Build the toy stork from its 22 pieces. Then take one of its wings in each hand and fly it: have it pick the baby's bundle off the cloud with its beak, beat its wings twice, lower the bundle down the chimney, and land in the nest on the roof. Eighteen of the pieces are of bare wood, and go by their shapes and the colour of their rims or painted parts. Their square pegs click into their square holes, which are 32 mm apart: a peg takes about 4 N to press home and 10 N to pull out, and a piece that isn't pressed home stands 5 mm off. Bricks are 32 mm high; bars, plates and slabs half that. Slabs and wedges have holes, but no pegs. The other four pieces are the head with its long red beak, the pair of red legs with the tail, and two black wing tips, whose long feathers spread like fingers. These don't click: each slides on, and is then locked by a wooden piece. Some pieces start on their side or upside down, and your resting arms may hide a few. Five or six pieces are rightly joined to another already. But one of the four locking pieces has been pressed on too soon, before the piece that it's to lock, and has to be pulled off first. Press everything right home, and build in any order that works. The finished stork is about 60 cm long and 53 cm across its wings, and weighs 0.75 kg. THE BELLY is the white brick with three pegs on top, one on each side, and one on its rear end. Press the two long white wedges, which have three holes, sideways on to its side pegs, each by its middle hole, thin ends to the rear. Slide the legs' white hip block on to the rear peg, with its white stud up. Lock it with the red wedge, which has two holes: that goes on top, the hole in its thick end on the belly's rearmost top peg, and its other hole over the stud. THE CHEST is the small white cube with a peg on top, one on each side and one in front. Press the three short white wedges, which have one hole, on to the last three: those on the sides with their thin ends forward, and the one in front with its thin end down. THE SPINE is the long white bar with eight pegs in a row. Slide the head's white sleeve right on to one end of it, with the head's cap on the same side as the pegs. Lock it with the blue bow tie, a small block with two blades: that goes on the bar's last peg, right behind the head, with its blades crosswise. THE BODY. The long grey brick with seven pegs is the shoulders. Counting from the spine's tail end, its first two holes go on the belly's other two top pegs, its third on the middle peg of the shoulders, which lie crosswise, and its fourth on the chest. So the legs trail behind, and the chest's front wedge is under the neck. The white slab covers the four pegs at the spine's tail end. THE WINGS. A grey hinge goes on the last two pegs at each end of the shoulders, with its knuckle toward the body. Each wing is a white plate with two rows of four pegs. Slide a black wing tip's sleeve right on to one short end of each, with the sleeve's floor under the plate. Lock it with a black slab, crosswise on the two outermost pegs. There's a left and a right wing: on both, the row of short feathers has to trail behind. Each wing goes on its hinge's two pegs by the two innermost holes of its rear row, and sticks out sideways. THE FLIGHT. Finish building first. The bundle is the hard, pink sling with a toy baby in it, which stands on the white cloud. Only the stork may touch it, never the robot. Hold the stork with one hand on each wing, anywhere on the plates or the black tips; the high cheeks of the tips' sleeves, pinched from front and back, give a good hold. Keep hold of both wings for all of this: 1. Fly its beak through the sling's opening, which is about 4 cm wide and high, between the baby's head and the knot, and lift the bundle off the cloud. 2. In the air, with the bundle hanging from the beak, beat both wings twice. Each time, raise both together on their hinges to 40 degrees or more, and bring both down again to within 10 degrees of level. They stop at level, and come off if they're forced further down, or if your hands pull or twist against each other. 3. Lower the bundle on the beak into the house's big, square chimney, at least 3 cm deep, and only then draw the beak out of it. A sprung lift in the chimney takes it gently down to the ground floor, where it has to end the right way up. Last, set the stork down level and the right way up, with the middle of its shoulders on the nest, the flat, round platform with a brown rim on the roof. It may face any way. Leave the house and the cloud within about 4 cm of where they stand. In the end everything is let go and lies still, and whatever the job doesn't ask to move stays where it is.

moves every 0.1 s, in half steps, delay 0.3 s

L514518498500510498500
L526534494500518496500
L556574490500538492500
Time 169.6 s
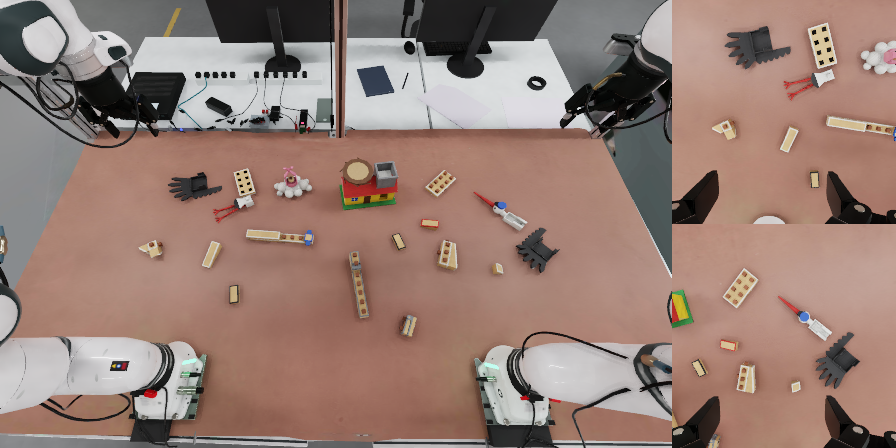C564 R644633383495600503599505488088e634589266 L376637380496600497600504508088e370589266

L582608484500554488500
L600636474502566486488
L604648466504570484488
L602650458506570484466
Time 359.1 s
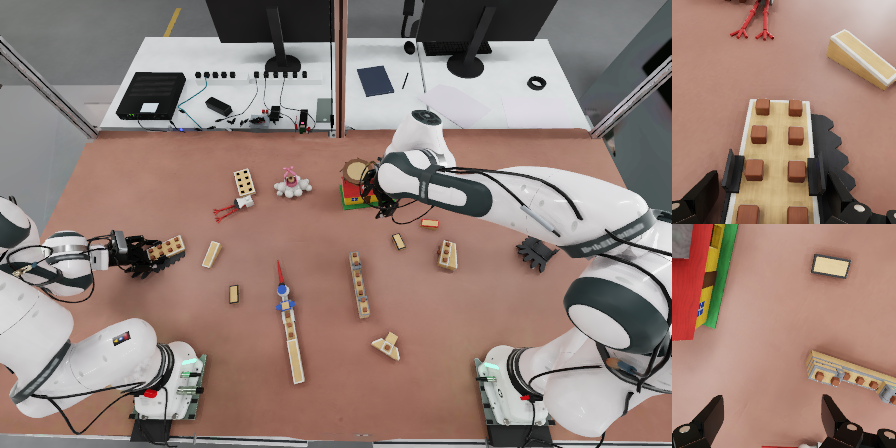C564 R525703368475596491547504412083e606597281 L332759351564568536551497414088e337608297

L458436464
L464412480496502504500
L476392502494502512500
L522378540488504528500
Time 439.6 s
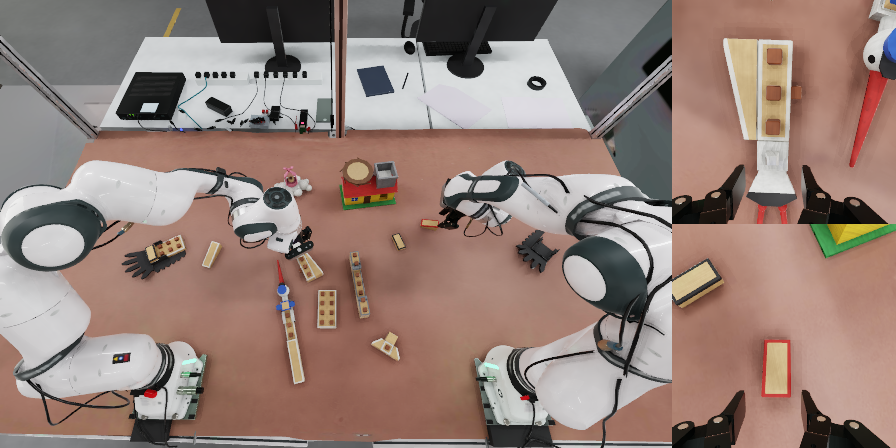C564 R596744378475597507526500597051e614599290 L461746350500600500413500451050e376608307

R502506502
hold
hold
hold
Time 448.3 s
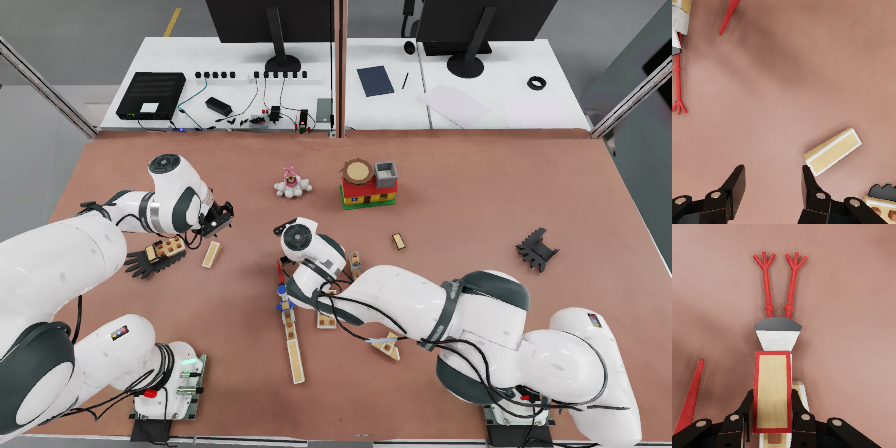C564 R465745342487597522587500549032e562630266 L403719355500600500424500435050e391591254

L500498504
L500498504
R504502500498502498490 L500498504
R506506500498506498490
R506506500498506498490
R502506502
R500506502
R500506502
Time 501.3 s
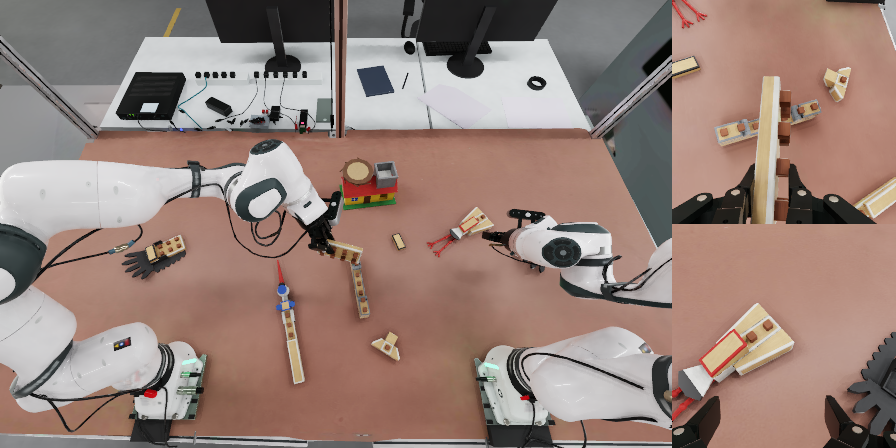C564 R638729356514585550598494483088e645588256 L495696331537588471482477404028e372599294

R680564496478566518500
R690570502478572516500e502532614
R674568504480566514500e512536608
R664568504482562514500e524538606
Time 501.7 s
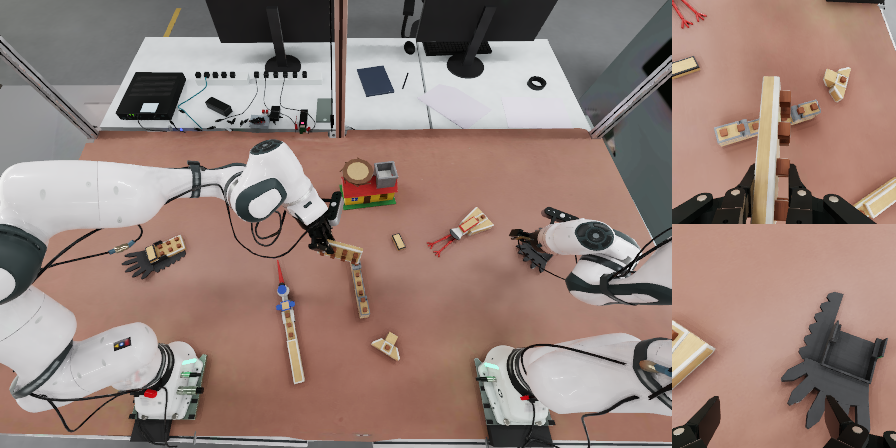C564 R666737353517593534588500453088e643590268 L496696330537588471482477404028e372599294

R634558504486550510500e526534588
R594546506490536508500e524528568
R554530510494520506500
R522516512498510502500
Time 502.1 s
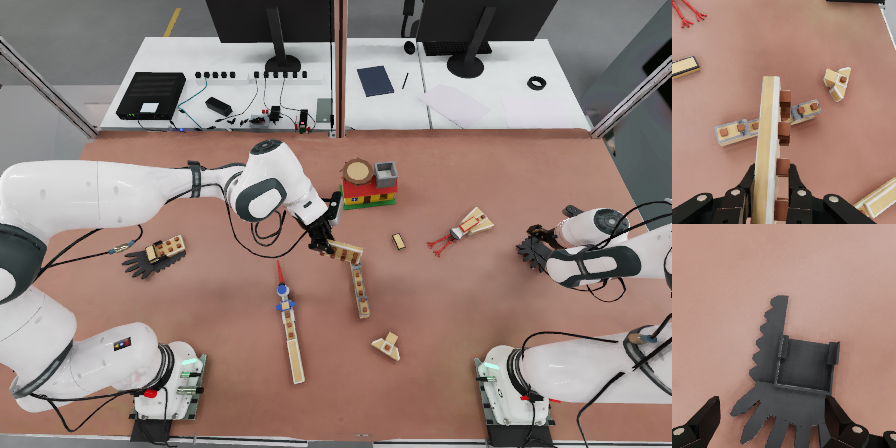C564 R681741353520595524578500437088e642592276 L495696331537588471482477404028e372599294

R508502512500506502500
R504496510500506502500
R504494510502506502500
R506494508
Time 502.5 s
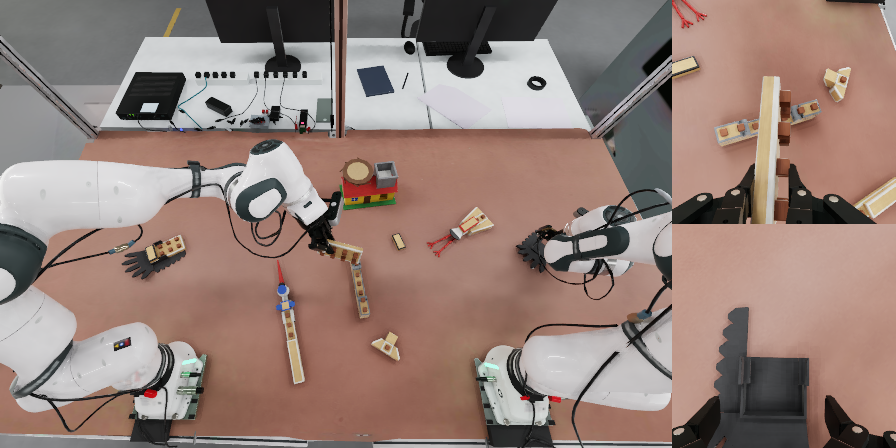C564 R692748353519597517569499428088e646595284 L495696331537588471482477404028e372599294

R506496504
R506498500
hold
hold
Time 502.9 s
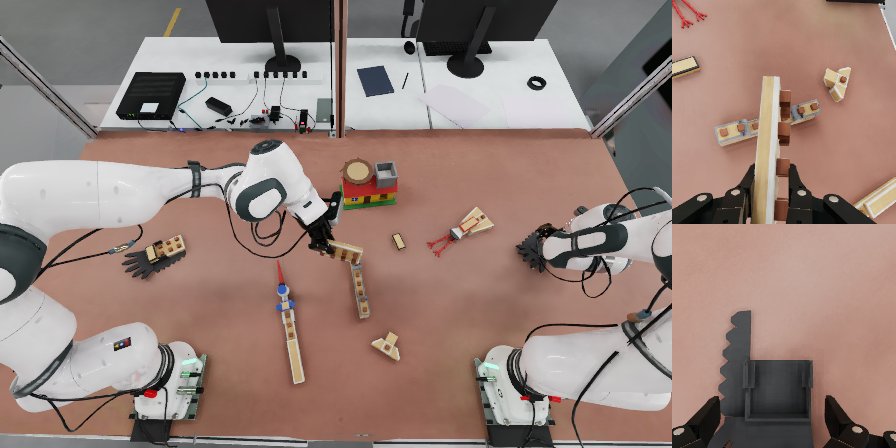C564 R692747354519597517567500426088e646595285 L495696331537588471482477404028e372599294

hold
hold
hold
R504520502
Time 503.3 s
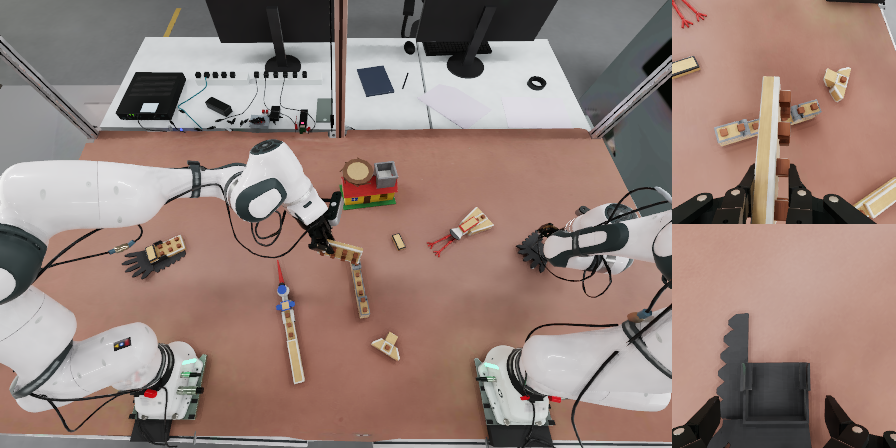C564 R693747354519597517567500426088e646595285 L495696331537588471482477404028e372599294

R508540504498500502500
R512560508
R518572514
R518570518
R516564518
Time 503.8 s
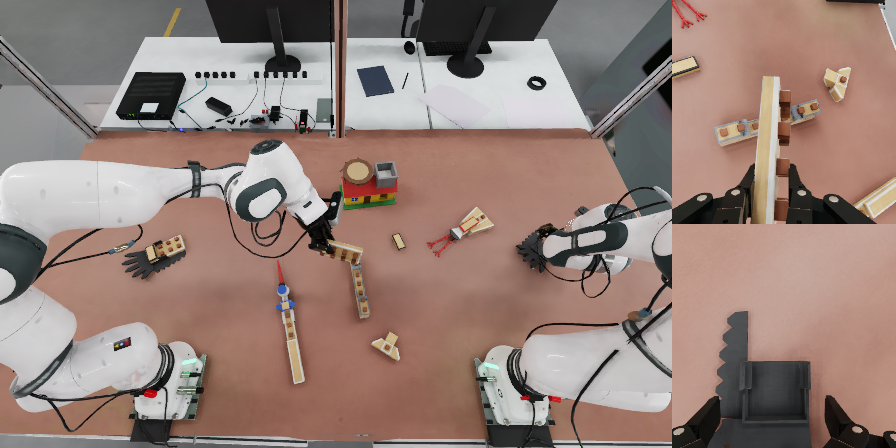C564 R693748354519597517567500426088e646596285 L495696331537588471482477404028e372599294

R512544516
R508526514
R506512512
R504504510
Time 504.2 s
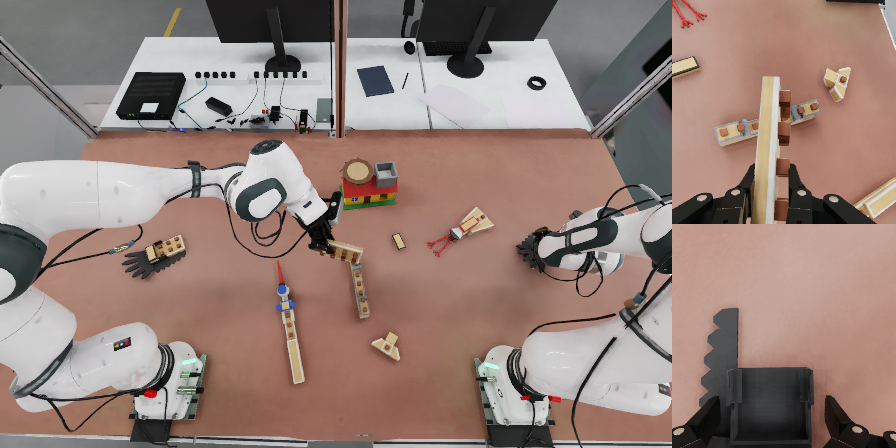C564 R695756354518597515567499426088e650600293 L495696331537588471482477404028e372599294

R502502508
R502504504
R502506502
R500506500
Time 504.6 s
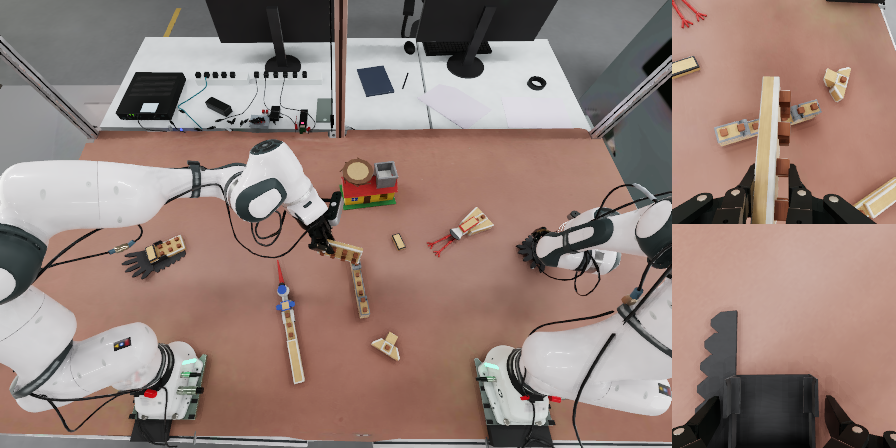C564 R695759355518597515567499426088e651602296 L495696331537588471482477404028e372599294

R500504498
hold
hold
hold
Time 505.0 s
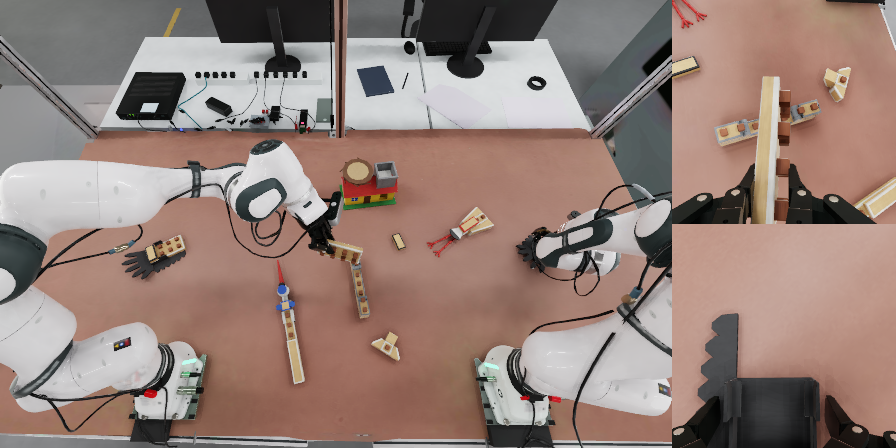C564 R696759356518597517567500426088e651603296 L495696331537588471482477404028e372599294

hold
R500498500500500500460
R500498500500500500460
R500498500500500500460
R500498500500500500460
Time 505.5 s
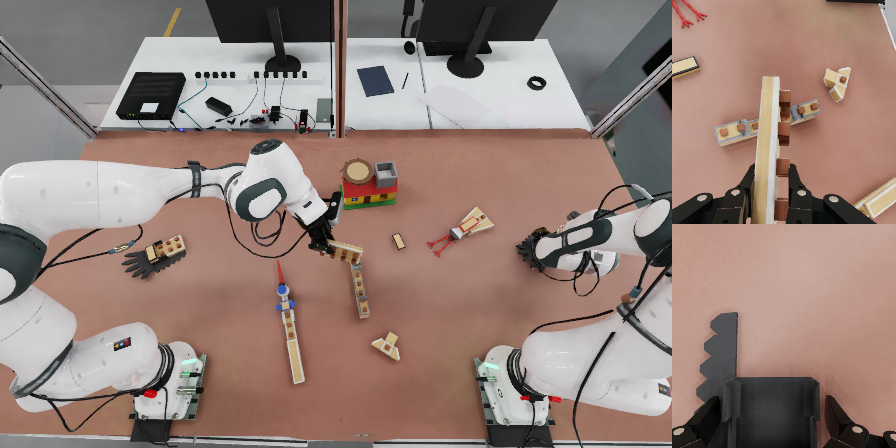C564 R696760356518597516567500426088e651603297 L495696331537588471482477404028e372599294

R500498500500500500460
R500498500500500500460
hold
hold
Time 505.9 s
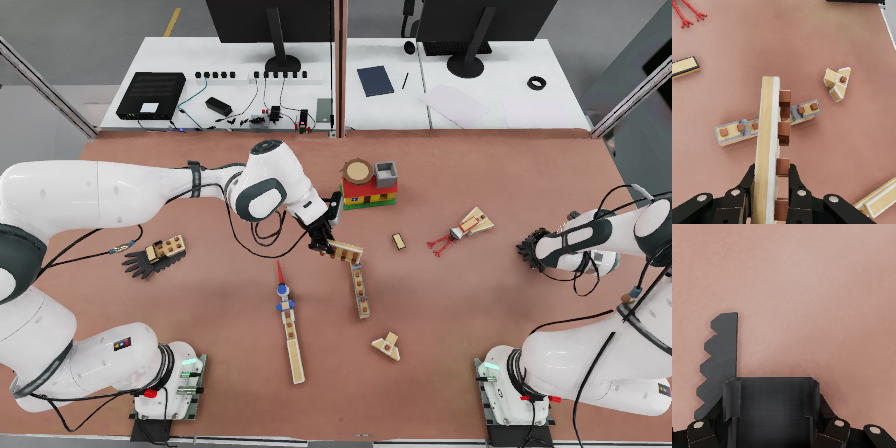C564 R696760356518597516567500426071e651603297 L495696331537588471482477404028e372599294

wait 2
R500488500 L500492512488490498490
R500476500 L500486526476482492490
R490446500500496500490 L498478554450466488490
R480420498500490500490 L500472576428454482490
R438404496498470500490 L504476592406448480490
R398396488496452502490 L512486600392446476490
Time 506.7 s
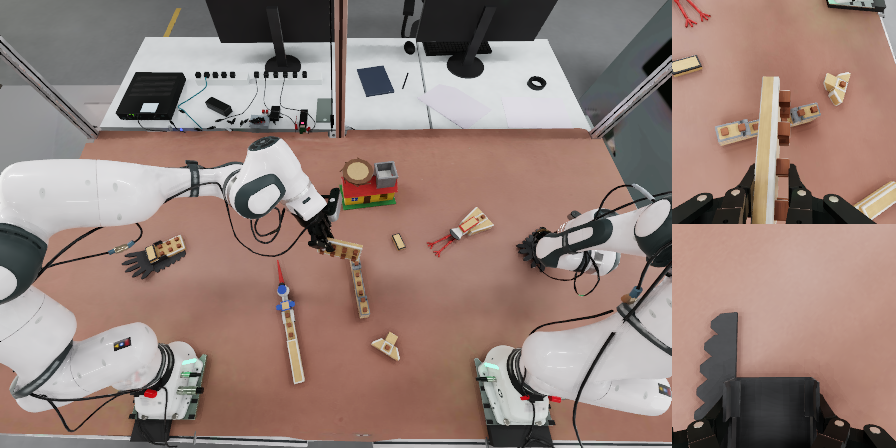C564 R696759357518597517567500426071e651602295 L495695333540586469487472405028e371600295

R354400482496434500490 L532502590396456478490
R332406476496424500490 L550514576406466480490
R322414472498418498490 L564516546434480486490
R320422472498416498490 L570512524458490492490
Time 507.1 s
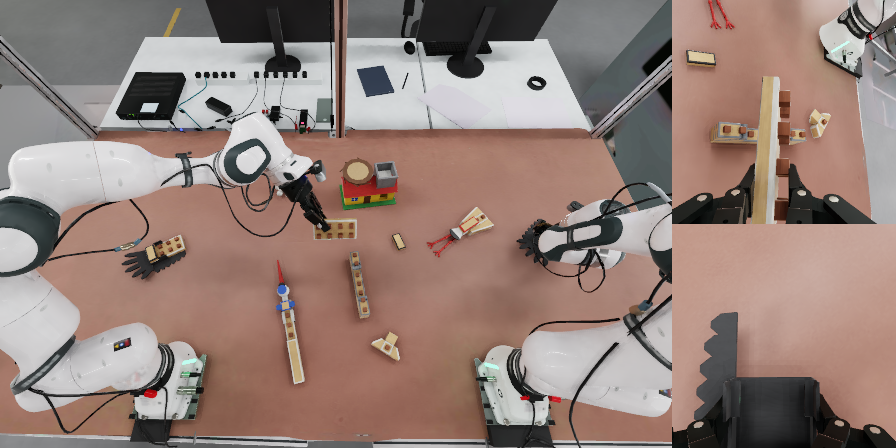C564 R688748360516597520577501437071e647597286 L492691347555569452508439421028e367608306

R318426474500414496490 L554504508476496496490
R316428478502414496490 L534498500486498500490
R316430482506414496490 L514502498492498502490
R318430482508414494490 L502506498492498502490
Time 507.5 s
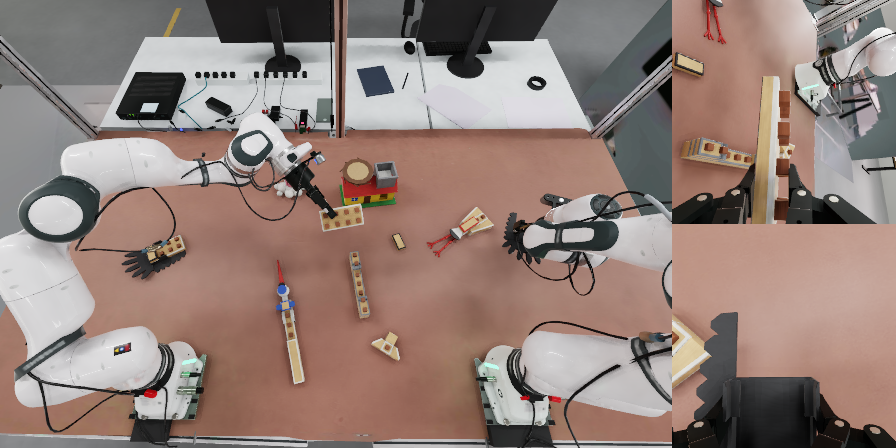C564 R663736361507597525596500473071e637590271 L498693355565547441510417444028e365624321

R320432482510414494490 L496512496492498502490
R322434482512416494490 L496514494492498502490
R324436484514416492490 L498514496494498502490
R324436484516416492490 L498512496
